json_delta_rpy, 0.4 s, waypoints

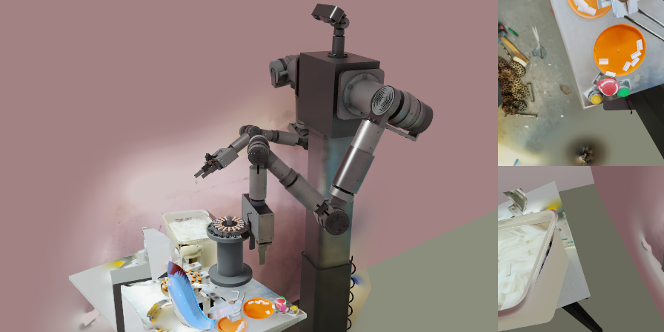R 433 -305 232, 86 22 -46, 9 -95 -30, 80. L 457 408 253, 0 -2 -100, -2 -100 2, 80. Camera 941 1680 1015, -32 -88 -34, -94 34 0

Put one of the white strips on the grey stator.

{"right": {"position": {"x": 80.6, "y": 142.8, "z": 46.3}, "rotation": {"roll": 0.8, "pitch": 23.1, "yaw": 8.1}}, "left": {"position": {"x": -2.0, "y": -0.9, "z": -1.0}}}
